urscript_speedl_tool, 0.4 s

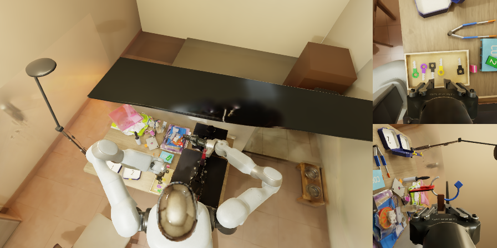R -7 1150 674, -89 15 42, -7 -98 20, 17. L -167 1355 430, 0 100 5, 35 -5 94, 23. Camera 1455, 1 83 56, 100 -1 0

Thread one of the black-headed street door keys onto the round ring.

speedl(in_tool([0.000, 0.000, 0.000, 0.00, 0.00, 0.00]), a=5) # right
rq_move(253) # right
speedl(in_tool([0.006, -0.026, 0.027, 0.07, 0.02, -0.07]), a=5) # left
rq_move(193) # left
